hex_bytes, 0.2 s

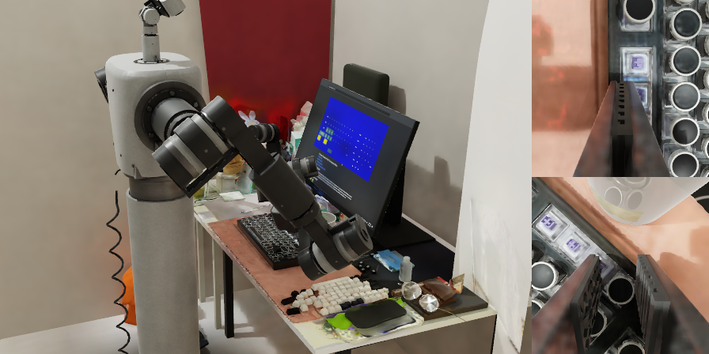R 119 833 1718, 25 90 36, 89 -7 -45, 20. L 56 837 1903, 13 93 -34, -94 1 -35, 0. Camera 884, 0 34 94, 100 0 0

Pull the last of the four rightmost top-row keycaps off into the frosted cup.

7FE80A804800800800C0C800800800800800800FFF
